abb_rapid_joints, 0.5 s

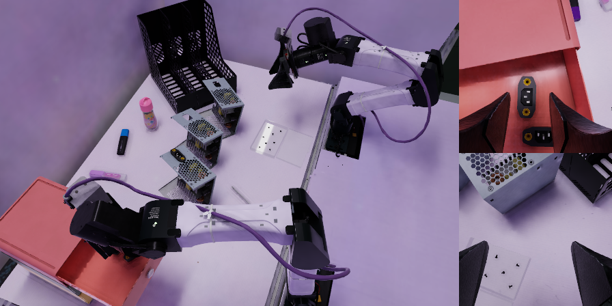R joints -9 40 35 -21 -24 -3, 266 -278 188, 87 28 -40, 24 -96 -13, 82. L joints 20 96 92 -35 28 21, 450 393 246, 80 -21 -56, -25 -97 0, 38. Camera 84 595 942, 21 -57 -80, -94 -35 0
T_ROB_R: MoveAbsJ [-9.1,40.5,35.4,-21.2,-24.3,-2.9], vmax, fine, tool0;
T_ROB_R: g_MoveTo 82.4;
T_ROB_L: MoveAbsJ [19.5,96.3,91.6,-34.7,28.5,20.7], vmax, fine, tool0;
T_ROB_L: g_MoveTo 38.0;

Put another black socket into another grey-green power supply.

T_ROB_L: MoveAbsJ [21.6,94.8,83.0,-26.3,32.1,22.0], vmax, fine, tool0;
T_ROB_L: g_MoveTo 38.2;
